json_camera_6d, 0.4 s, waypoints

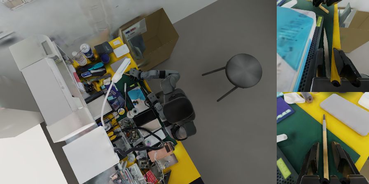R -60 -129 1453, -72 -11 68, 29 -95 16, 25. L 75 10 1430, -44 -63 63, 83 -56 2, 22. Camera 1422, 0 -17 -99
{"right": {"position": [-0.060, -0.129, 1.453], "rotation": [-0.629, -0.310, -0.713, 0.286, -0.945, 0.157], "gripper": 0.025}, "left": {"position": [0.075, 0.010, 1.430], "rotation": [-0.345, -0.530, -0.774, 0.826, -0.563, 0.017], "gripper": 0.022}}

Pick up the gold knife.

{"right": {"position": [-0.061, -0.130, 1.453], "rotation": [-0.622, -0.309, -0.719, 0.287, -0.945, 0.158], "gripper": 0.024}, "left": {"position": [0.075, 0.012, 1.434], "rotation": [-0.346, -0.532, -0.773, 0.829, -0.559, 0.014], "gripper": 0.021}}
